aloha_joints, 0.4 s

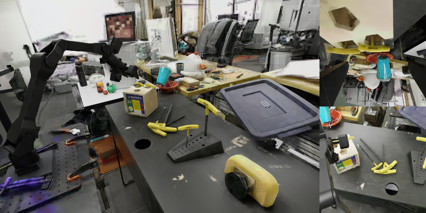R joints 31 125 112 -34 7 -173, 517 283 209, 65 24 -72, -35 94 -1, 86. Camera 212 -640 464, 41 81 -43, 87 -48 -8
[0.538, 2.182, 1.960, -0.593, 0.128, -3.020, 1.00]

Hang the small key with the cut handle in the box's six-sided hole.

[0.541, 2.184, 1.977, -0.620, 0.136, -3.010, 0.99]
